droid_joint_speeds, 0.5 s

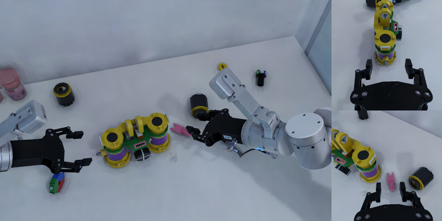R joints 66 55 -86 -90 73 18 5, 566 -157 90, 62 54 -58, 65 -76 -1, 35. L joints -62 38 65 -57 -40 6 -64, 551 104 110, 15 -85 -50, -98 -18 1, 60. Camera 205 -3 744, 53 -12 -84, -21 -98 0

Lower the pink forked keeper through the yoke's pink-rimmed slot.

[0.02, -0.12, -0.08, 0.37, -0.16, -0.13, 0.42, 0.58, 0.00, 0.00, 0.00, 0.00, -0.01, 0.00, 0.00, 0.13]
